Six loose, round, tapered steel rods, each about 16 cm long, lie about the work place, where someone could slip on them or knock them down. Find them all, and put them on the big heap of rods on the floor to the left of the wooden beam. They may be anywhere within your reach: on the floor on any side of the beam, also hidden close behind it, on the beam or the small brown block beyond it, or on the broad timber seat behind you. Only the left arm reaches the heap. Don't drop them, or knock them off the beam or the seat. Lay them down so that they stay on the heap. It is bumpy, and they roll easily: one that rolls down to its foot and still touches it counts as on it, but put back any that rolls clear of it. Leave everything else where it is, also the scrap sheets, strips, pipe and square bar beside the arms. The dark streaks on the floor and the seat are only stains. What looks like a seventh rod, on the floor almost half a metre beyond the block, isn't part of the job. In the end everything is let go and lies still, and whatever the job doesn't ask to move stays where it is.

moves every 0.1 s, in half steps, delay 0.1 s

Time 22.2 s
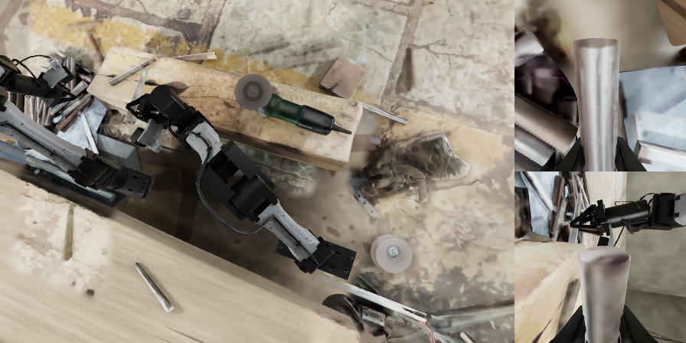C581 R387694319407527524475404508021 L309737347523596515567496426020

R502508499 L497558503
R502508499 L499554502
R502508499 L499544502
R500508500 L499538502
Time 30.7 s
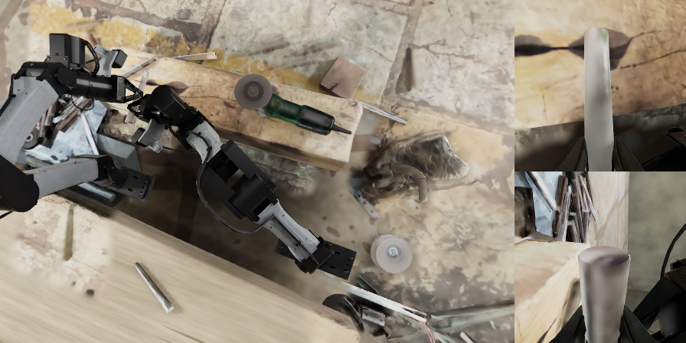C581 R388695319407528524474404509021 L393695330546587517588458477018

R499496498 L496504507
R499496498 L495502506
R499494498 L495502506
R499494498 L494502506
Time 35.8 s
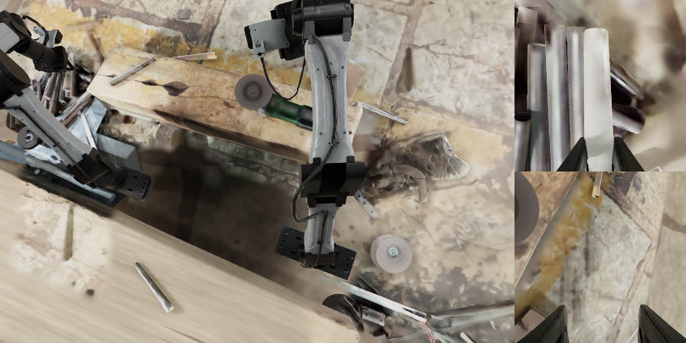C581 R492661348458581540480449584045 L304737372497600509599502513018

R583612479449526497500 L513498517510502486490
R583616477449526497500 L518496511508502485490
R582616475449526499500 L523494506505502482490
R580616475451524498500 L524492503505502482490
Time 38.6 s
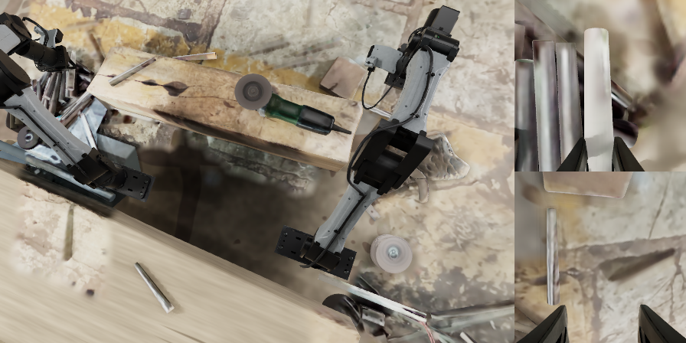C581 R572711342504597523535477591045 L305739375502599514599496513018

R514624410461508508500
R512626410461506508500 L498496501
R504616417463506509500 L499496502
R498616423464504511500 L499496502
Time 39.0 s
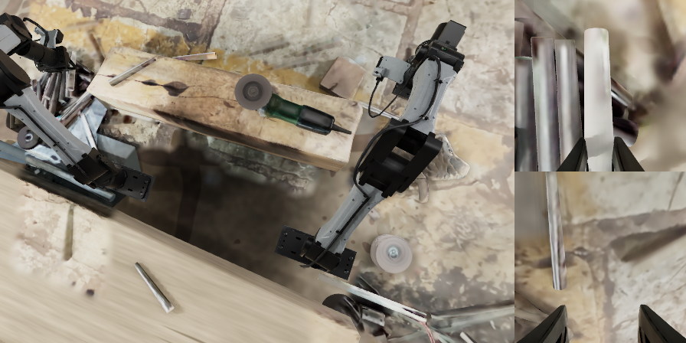C581 R579718337509598518539479590045 L305739374502599514599496513018

R492616425464502513500 L499496502
R489620424465502515500
R484620421463502517500
R480614422465502517500
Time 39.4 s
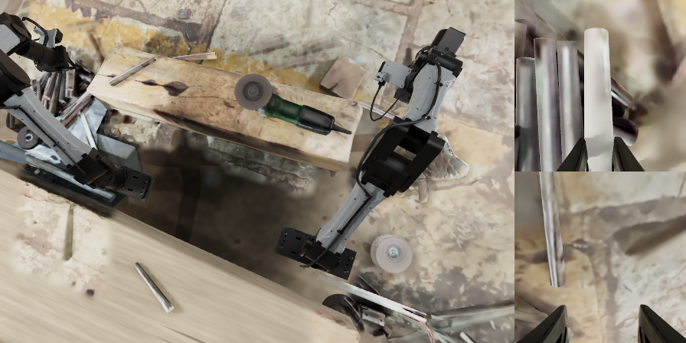C581 R583723336512598517540479589045 L305738374502599514599496513018

R477604425465502517500
R473600427465502517500
R473598427465502517500
R473600425466502519500
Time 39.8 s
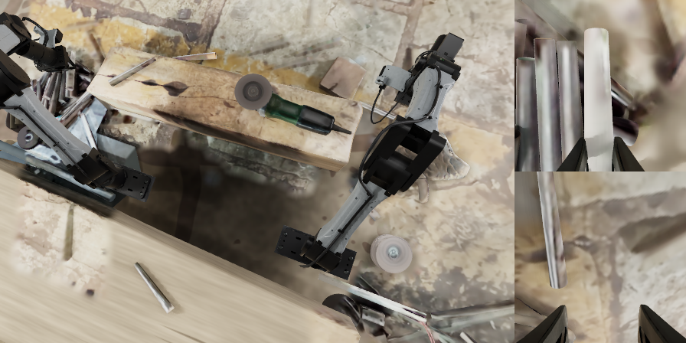C581 R584726335514598516541479589045 L305738374502599514599496513018

R472604423466502519500
R470598423464502519500
R468594424464500519500
R465586427466500519500
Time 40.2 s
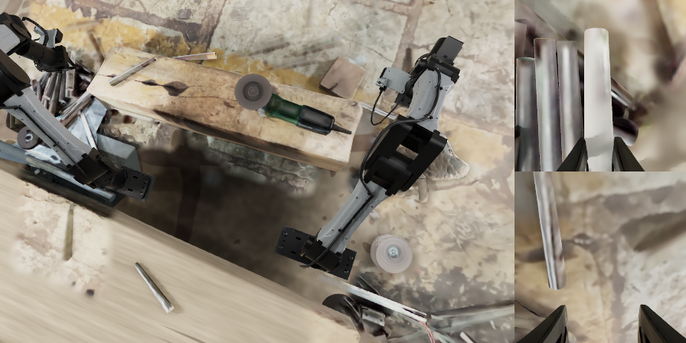C581 R585729334514598516541480589045 L305738374502599514599496513018

R466582429467500521500
R464580429467500521500
R463580428467500521500
R467572433470500518500
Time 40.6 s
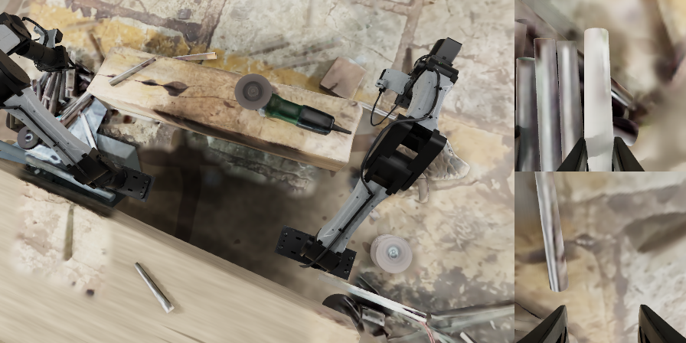C581 R585732333514598514542481589045 L305738374502599514599496513018

R470552442476500516500
R478524461483500512500
R488504481491500505500
R493496492
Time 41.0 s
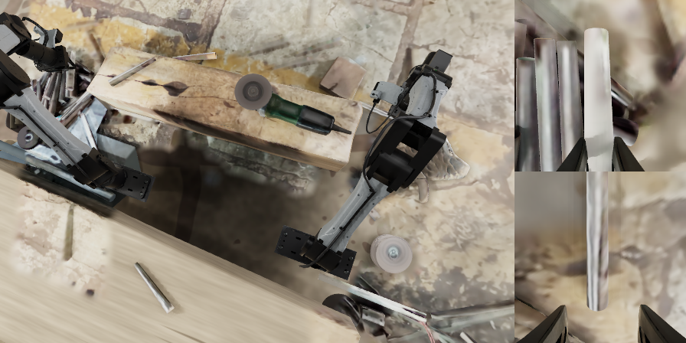C581 R582740326507600503543494590045 L305738374502599514599496513018

R498496499
R498496501
R501496502
R501496502
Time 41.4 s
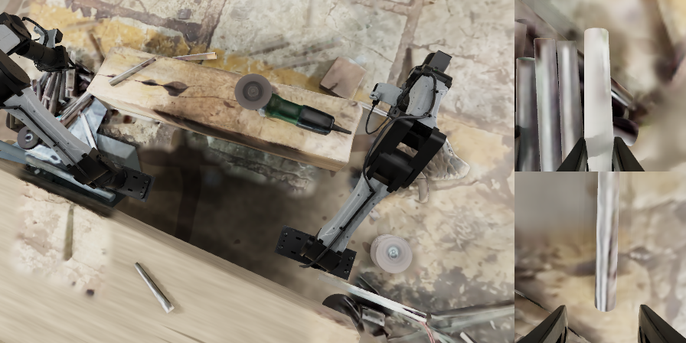C581 R581740325506600501543496590045 L305738374502599514599496513018

R501496502
R501496502
R501496502
R502496501
R503496503
R503496503
R501496504
R501496504
R501496504
R503494503
R503494503
R501496504 L501518502
R501496504 L501536504
R501496504 L501550504
R503496503 L501564502
R502496501 L503570497
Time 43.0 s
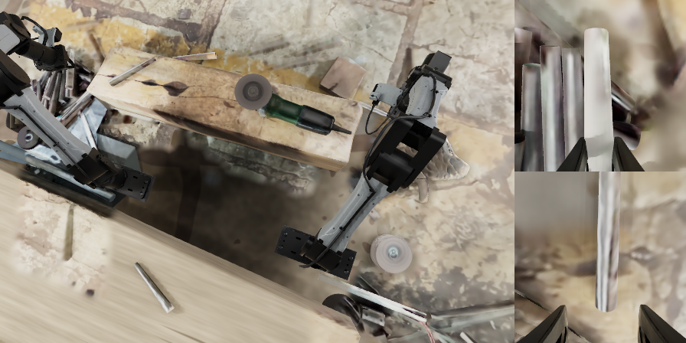C581 R581740325506600501543496590045 L304738376501599516599497513018

R501496502 L506574492494500495490
R501496504 L507562489494500495490
R501496502 L507550489494500495490
R501496502 L506540492497500497514
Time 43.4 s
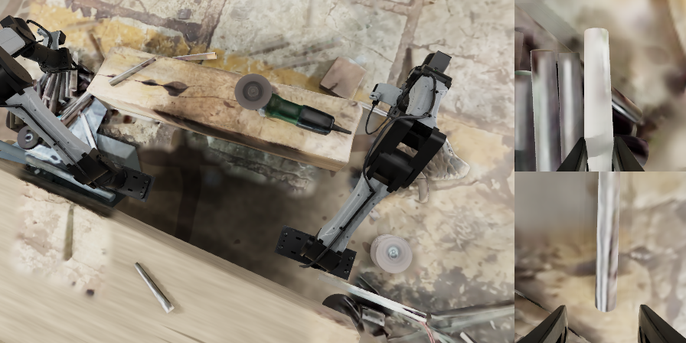C581 R581740325506600501543496590045 L304743376501599516599497513018

R501496502 L506538494497500497510
R501496502 L506538492497500497508
R502496501 L509538489494500495500
R501496502 L510540486494500495500
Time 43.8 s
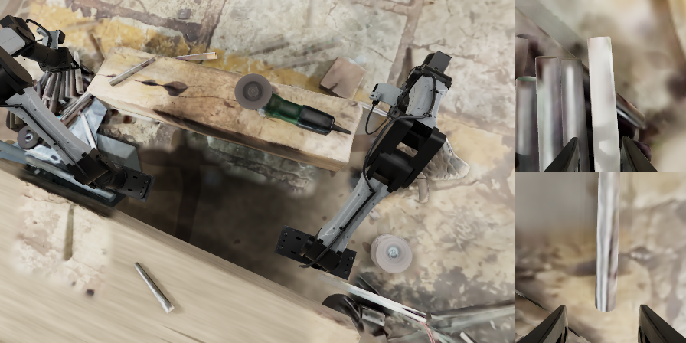C581 R581740325506600501543496590045 L303743377500599517599498513028

R501496502 L512538486494500495500
R501496502 L510532486494500495500
R502496501 L512532484492500494500
R502496501 L513530481492500494500
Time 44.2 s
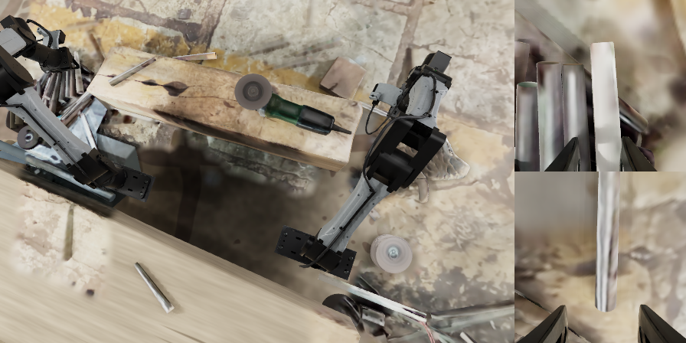C581 R581740325506600501543496590045 L303744377499598518599498513027

L514510479492500494500
L516488476492500494500
L522460477492504494500
L526432482492506494500
L540408486492512494517
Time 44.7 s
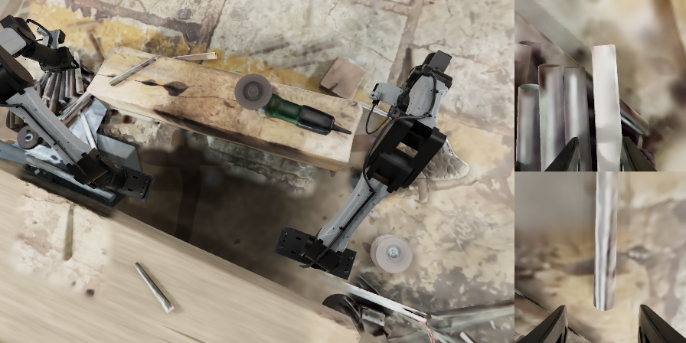C581 R582740325507600502543495590045 L303744377500599517599498513027

L544386499497520497517
L548372519502526501510
L551368529507532502500
L567366534506540500500
